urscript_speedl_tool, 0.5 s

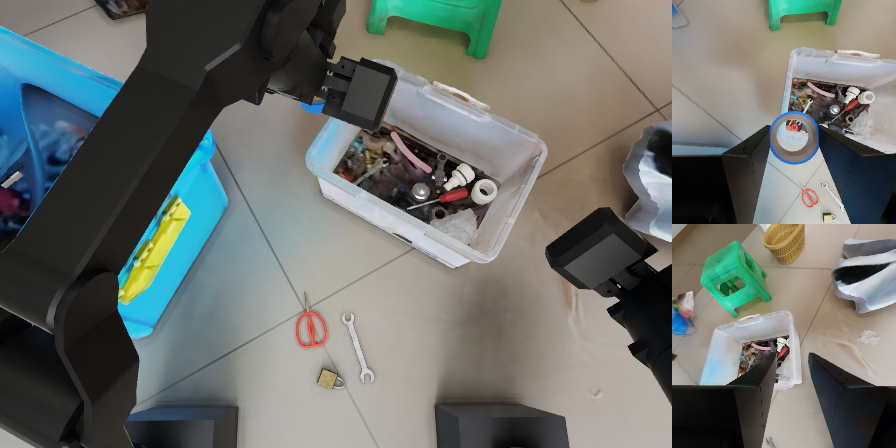R 273 415 98, 14 66 74, 80 37 -48, 29. L -25 434 296, 16 90 40, 92 1 -38, 40. Camera 761, 0 96 28, 100 0 0

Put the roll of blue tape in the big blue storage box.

speedl(in_tool([0.000, 0.000, 0.000, 0.00, 0.00, 0.00]), a=5) # right
rq_move(170) # right
speedl(in_tool([-0.176, -0.333, -0.123, 0.17, -0.03, -0.17]), a=5) # left
rq_move(153) # left
